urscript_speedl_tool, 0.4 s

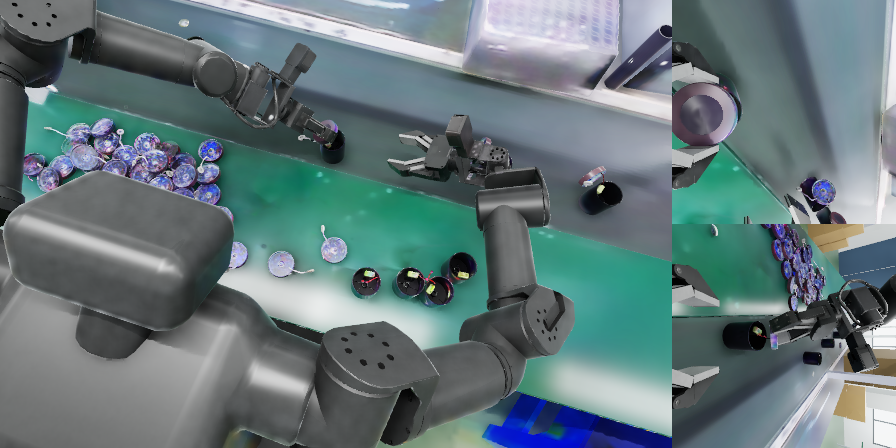R 149 797 410, -84 40 37, 41 0 91, 60. L -17 828 475, 66 75 0, 56 -49 -67, 60. Camera 921, 1 96 29, 100 -1 0

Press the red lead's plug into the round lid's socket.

speedl(in_tool([0.000, 0.000, 0.000, 0.00, 0.00, 0.00]), a=5) # right
rq_move(110) # right
speedl(in_tool([0.000, 0.006, 0.016, 0.66, -0.22, 0.18]), a=5) # left
rq_move(210) # left
